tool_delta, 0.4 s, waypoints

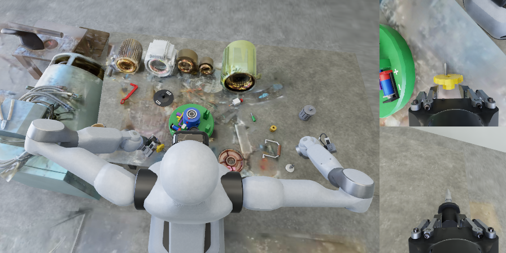R 790 1224 368, 69 68 -22, -6 -25 -97, 30. L -172 1250 522, 30 91 28, -65 41 -63, 41. Camera 1291, 1 89 46, 100 -1 0

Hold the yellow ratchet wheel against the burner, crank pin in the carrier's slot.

R500500500500500500470 L498500506500499499459
